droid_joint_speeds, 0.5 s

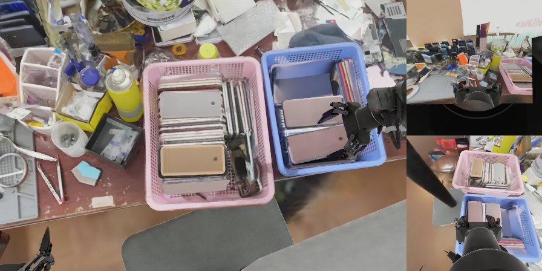R joints 49 -15 -107 116 16 -15 -57, 270 -323 122, 8 40 -91, 98 -18 0, 79. L joints 118 -69 -72 -137 -24 32 32, 293 322 231, 78 -24 -57, -29 -96 0, 89. Camera 126 25 1090, 25 -10 -96, -36 -93 0

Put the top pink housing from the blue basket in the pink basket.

[0.00, 0.13, -0.21, -0.09, 0.06, 0.08, 0.24, 0.13, 0.00, 0.00, 0.00, 0.00, 0.00, 0.00, 0.00, 0.00]
